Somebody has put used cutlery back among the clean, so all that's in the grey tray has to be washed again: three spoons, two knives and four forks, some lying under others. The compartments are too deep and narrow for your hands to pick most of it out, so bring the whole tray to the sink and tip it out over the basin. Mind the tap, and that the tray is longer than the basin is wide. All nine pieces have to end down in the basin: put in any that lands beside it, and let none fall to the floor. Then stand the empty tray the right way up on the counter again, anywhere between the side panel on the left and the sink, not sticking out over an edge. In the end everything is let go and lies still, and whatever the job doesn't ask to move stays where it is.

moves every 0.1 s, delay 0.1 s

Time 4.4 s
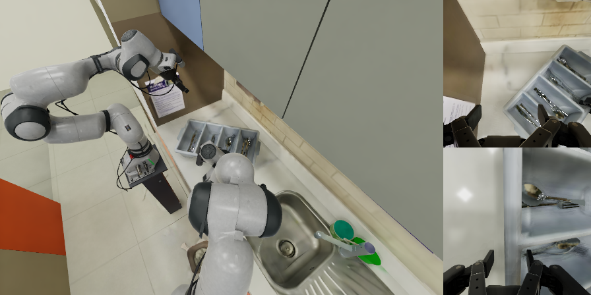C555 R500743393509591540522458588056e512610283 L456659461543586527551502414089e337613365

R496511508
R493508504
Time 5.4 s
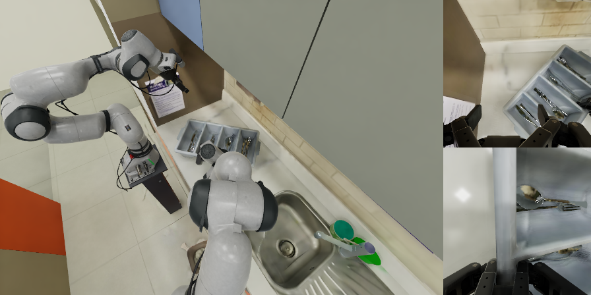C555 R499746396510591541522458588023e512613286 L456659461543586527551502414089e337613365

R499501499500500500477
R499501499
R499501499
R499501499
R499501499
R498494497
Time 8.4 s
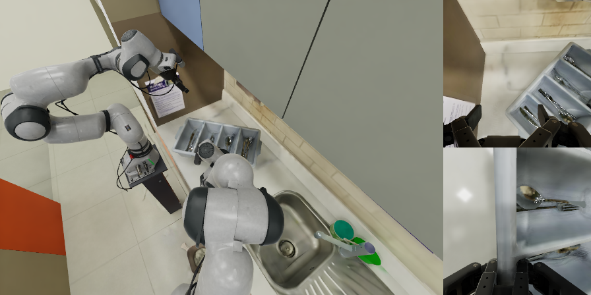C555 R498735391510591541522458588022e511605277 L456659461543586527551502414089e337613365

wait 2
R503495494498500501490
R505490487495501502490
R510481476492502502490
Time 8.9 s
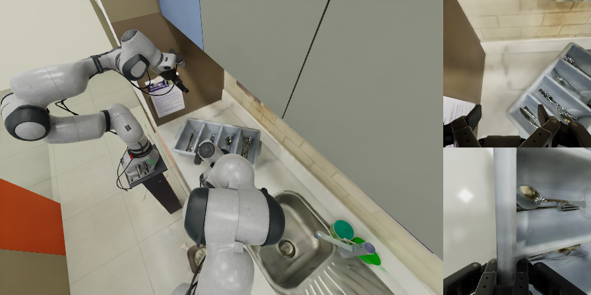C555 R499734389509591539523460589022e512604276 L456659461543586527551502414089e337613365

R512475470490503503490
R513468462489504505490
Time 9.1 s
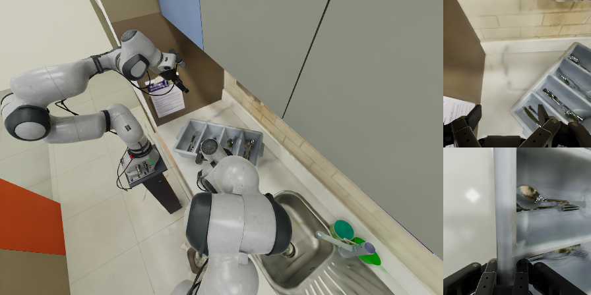C555 R501730384508594534525465590022e513600271 L456659461543586527551502414089e337613365

R516466458487505506490
R517466455488505507490
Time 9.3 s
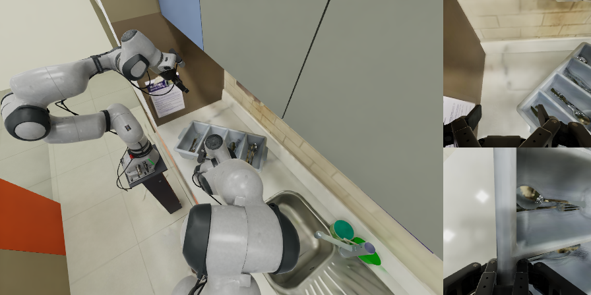C555 R505723376506596526529474592022e513595263 L456659461543586527551502414089e337613365

R515467456488505508490
R516469456491505509490
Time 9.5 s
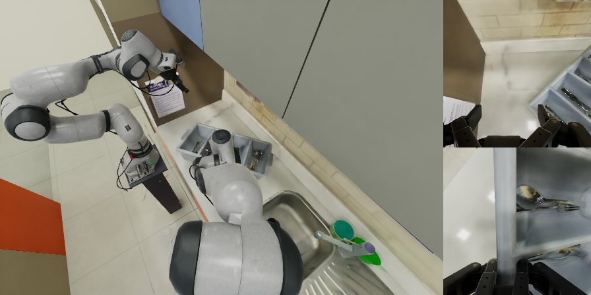C555 R509716367502599517534483592023e509591255 L456659461543586527551502414089e337613365

R517470455491505509490
R517472455494506510490
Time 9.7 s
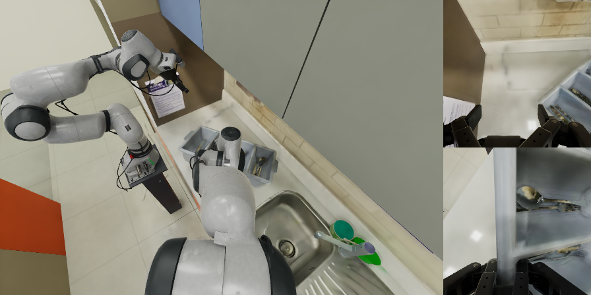C555 R512710358497599510539492592023e503587247 L456659461543586527551502414089e337613365

R516475454495507511490
R514476453498507514490
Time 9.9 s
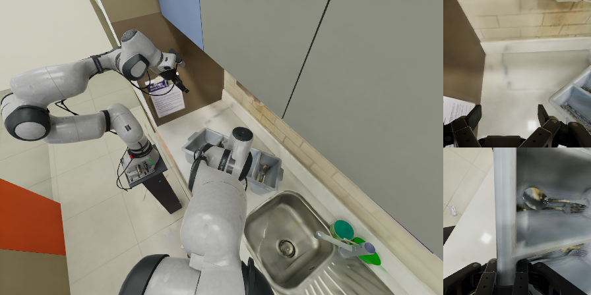C555 R516705348490599506544499590023e495585240 L456659461543586527551502414089e337613365

R512475452500508516490
R508475455502509518490
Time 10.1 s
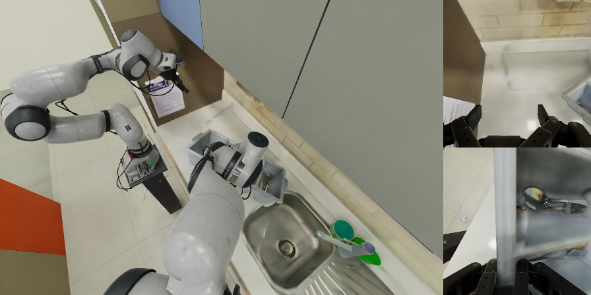C555 R520700338481598506549505587023e488585234 L456659461543586527551502414089e337613365

R506476457504509517490
R505480459505508518490
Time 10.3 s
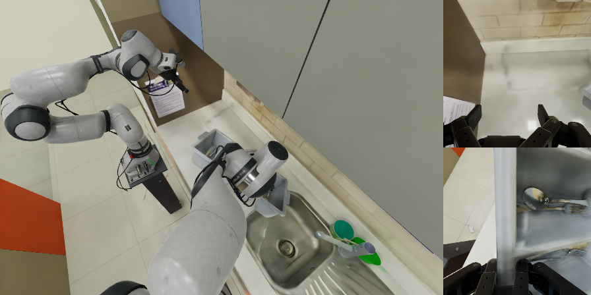C555 R522695329470595509555509583023e483585228 L456659461543586527551502414089e337613365

R505481460506508517490
R506482462507508518490
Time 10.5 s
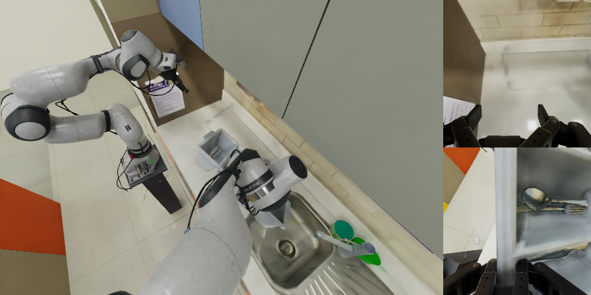C555 R524691320460591515559513580023e480586223 L456659461543586527551502414089e337613365

R508483462508507517490
R511484461509506517490
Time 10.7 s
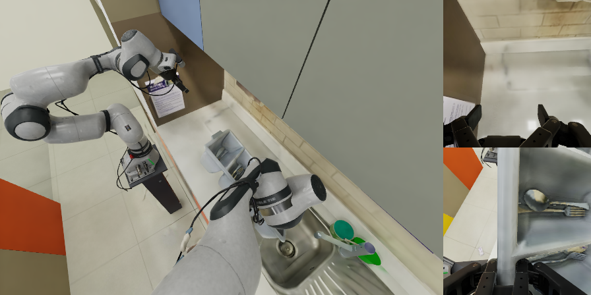C555 R526688312452585521562516577023e478586220 L456659461543586527551502414089e337613365

R512485461511506517490
R514488464513506516490
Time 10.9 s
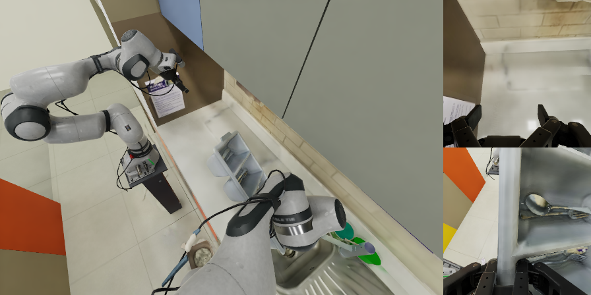C555 R529686303444578529564518574023e478586218 L456659461543586527551502414089e337613365

R513491465514506515490
R512493469514506515490
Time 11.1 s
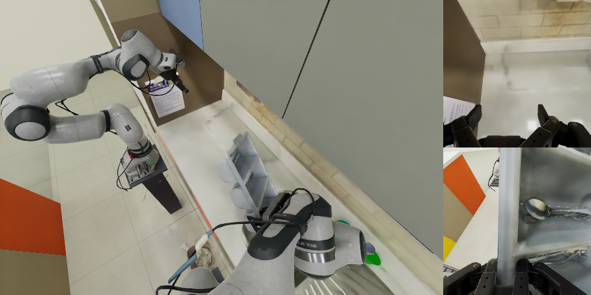C555 R533684295439569539566518573023e480586217 L456659461543586527551502414089e337613365

R512492470514506515490
R515488472514504516490
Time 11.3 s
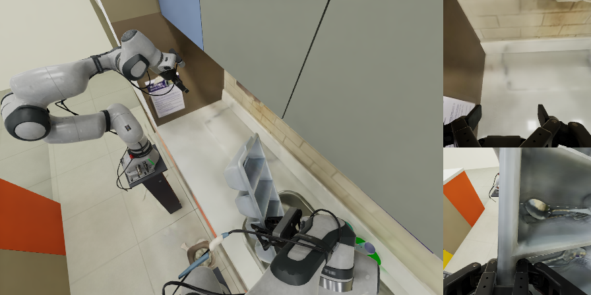C555 R536684288435559548569518571023e483585217 L456659461543586527551502414089e337613365

R516484472513503516490
R522480473513499517490
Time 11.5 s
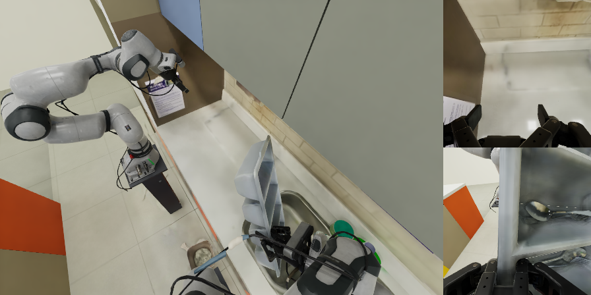C555 R539683282432548555569518570023e490585218 L456659461543586527551502414089e337613365

R526478473513497518490
R530479474512494519490
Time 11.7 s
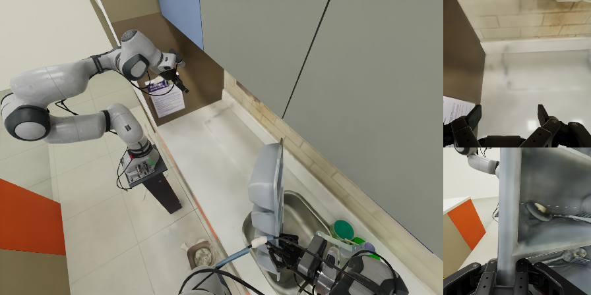C555 R544680276428536559568520571023e501584220 L456659461543586527551502414089e337613365

R533482474510494519490
R534486474508492517490
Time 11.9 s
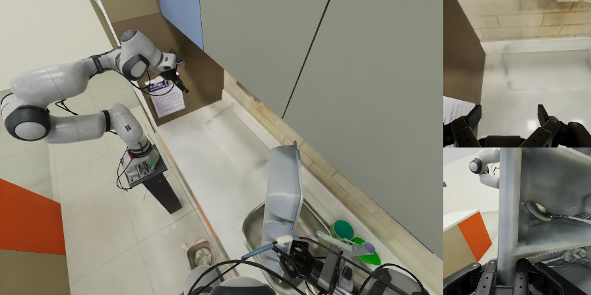C555 R551677271422522559563523574023e516586224 L456659461543586527551502414089e337613365

R534487474508490516490
R524489483507493515490
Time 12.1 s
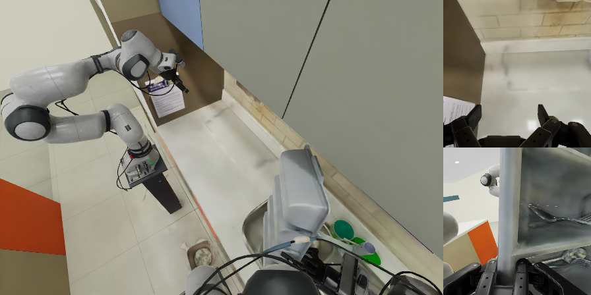C555 R558676266417512555556526579023e530591227 L456659461543586527551502414089e337613365

R512490492506497514490
R501491498505500513490
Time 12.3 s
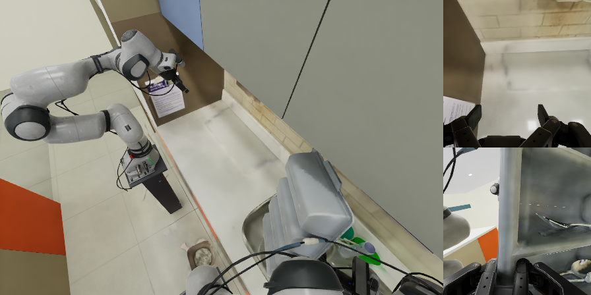C555 R563675263415502552550528582023e540596230 L456659461543586527551502414089e337613365

R499489499504500512490
R502492500503499513490
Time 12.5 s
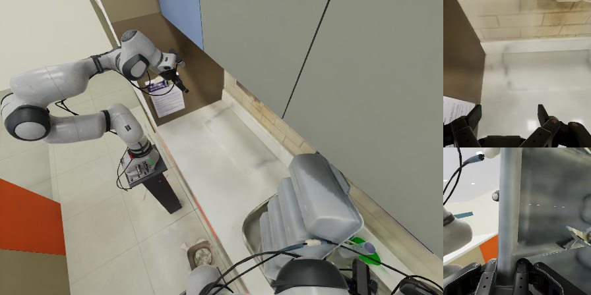C555 R563674262415495552549530582023e544599230 L456659461543586527551502414089e337613365

R503496500502499513490
R503496499502499513490
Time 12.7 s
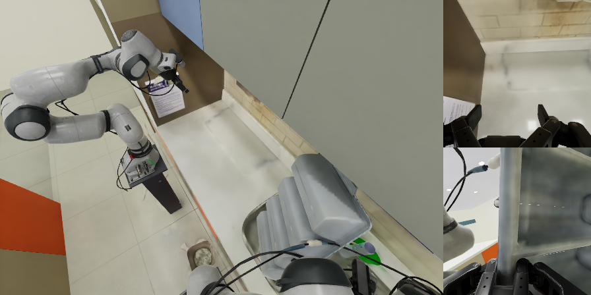C555 R563674262415488552546533583023e547601231 L456659461543586527551502414089e337613365

R503497499502500513490
R503498499502500513490
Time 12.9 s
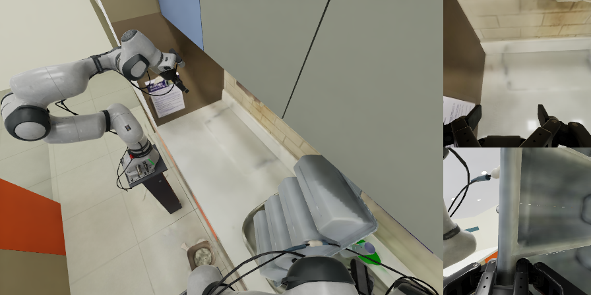C555 R564674262416482552543536583023e550604231 L456659461543586527551502414089e337613365

R503499499503499513490
R503500499503499514490
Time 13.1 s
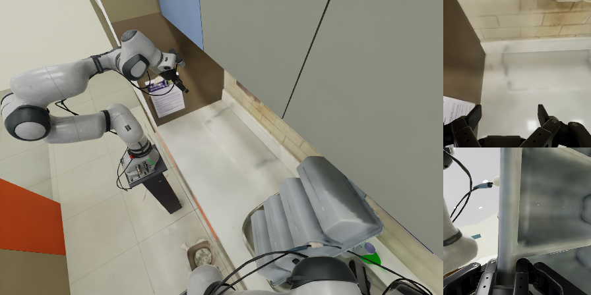C555 R565675262418475552541538583023e553607231 L456659461543586527551502414089e337613365

R504499499503500515490
R506500499502500515490
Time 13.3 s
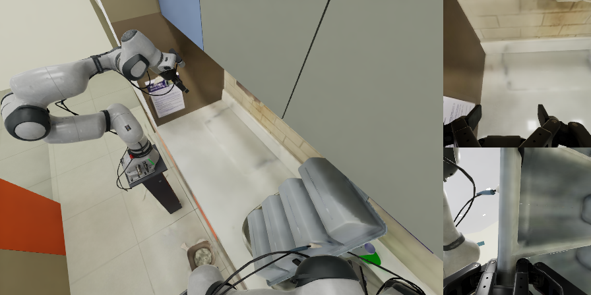C555 R565676262420467551537541584023e557610232 L456659461543586527551502414089e337613365

R507500498502500515490
R506500498503499514490
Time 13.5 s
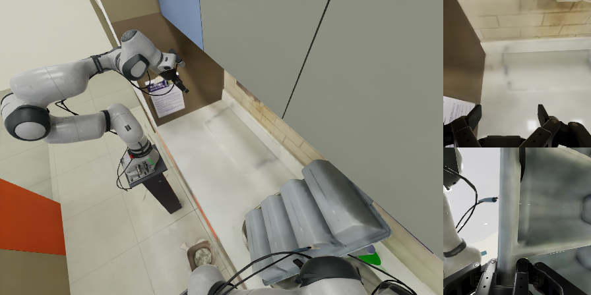C555 R566677262424460551534544584023e560614232 L456659461543586527551502414089e337613365

R505499498503500512490
R504498498502500507490
